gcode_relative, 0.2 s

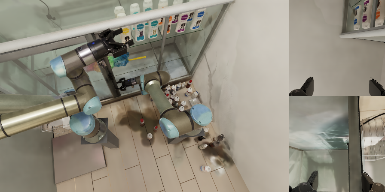R 531 237 298, -6 95 -29, -100 -7 0, 69. L 296 43 1169, 50 -86 0, 86 50 -9, 87. Camera -210 6 1642, 41 -3 -91, -7 -100 0

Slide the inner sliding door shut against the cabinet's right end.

T1 G91 G1 X0.9 Y-1.7 Z0.0 A0.0 B0.0 C0.0 S68.4
T2 G91 G1 X0.0 Y0.0 Z0.0 A0.0 B0.0 C0.0 S87.6
